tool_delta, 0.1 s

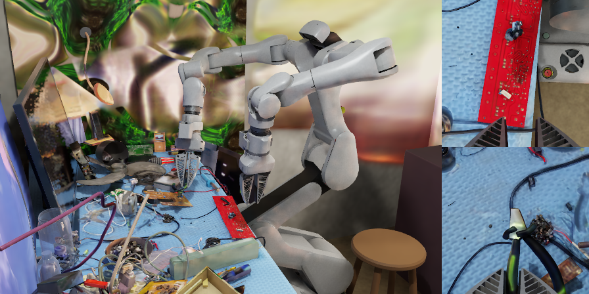R -121 710 1581, -8 90 -42, -98 -1 18, 12. L 96 686 1405, -6 98 16, 93 0 38, 27. Camera 817, 0 34 94, 100 0 0

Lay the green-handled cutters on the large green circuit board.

R472522486497499509488 L500500500500500500501
